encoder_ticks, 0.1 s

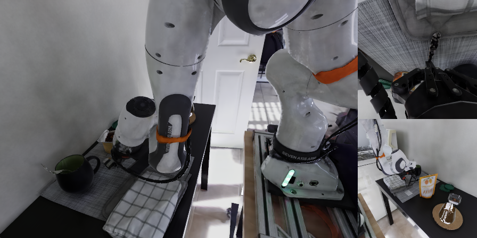R joints 54 40 -36 -138 1 196 44, 571 114 30, 50 -14 -85, 28 96 1, 6. Camera 183 508 534, 28 -80 -54, -95 -31 -4
2660,2500,1638,474,2055,4280,2554,6

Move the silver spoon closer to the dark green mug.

2674,2517,1625,488,2062,4275,2553,0
